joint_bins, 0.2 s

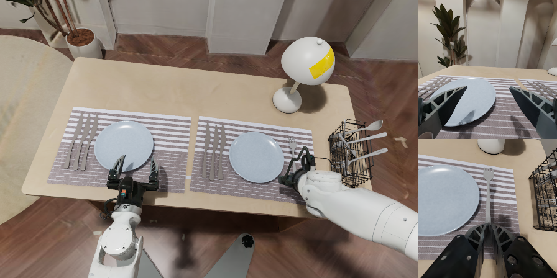R joints -162 28 124 -104 121 12 -37, 459 -349 51, 48 -14 -86, -5 -99 13, 11. L joints 109 -92 -87 -102 0 -1 1, 478 170 73, 99 -2 -12, -2 -100 4, 84. Camera 148 9 849, 48 -7 -88, 1 -100 9

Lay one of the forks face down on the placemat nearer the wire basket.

128 133 123 129 136 115 127 0 128 128 128 128 128 128 128 254
